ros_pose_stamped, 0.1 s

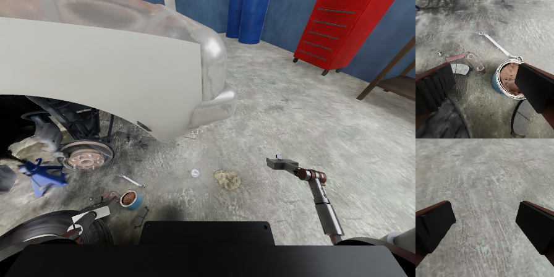R 657 -450 189, 72 2 -69, 1 -100 -2, 72. L 392 558 172, 64 23 -73, 34 -94 0, 72. Base. Head 0 48. Camera 153 0 969, 67 0 -74, 0 -100 1
right_pose: {position: {x: 0.6569, y: -0.4498, z: 0.1892}, orientation: {x: -0.919, y: 0.001, z: -0.393, w: 0.010}}
right_gripper: {position: 0.0719}
left_pose: {position: {x: 0.3925, y: 0.5575, z: 0.1716}, orientation: {x: -0.916, y: -0.158, z: -0.362, w: 0.064}}
left_gripper: {position: 0.0720}
base: {forward: 0.0000, left: 0.0000, turn_left: 0.000}
head: {pan: 0.000, tilt: 0.846}

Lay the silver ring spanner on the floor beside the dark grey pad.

right_pose: {position: {x: 0.6571, y: -0.4508, z: 0.1879}, orientation: {x: -0.919, y: 0.001, z: -0.393, w: 0.010}}
left_pose: {position: {x: 0.3914, y: 0.5585, z: 0.1699}, orientation: {x: -0.917, y: -0.157, z: -0.362, w: 0.065}}
base: {forward: -0.0002, left: -0.0002, turn_left: 0.000}
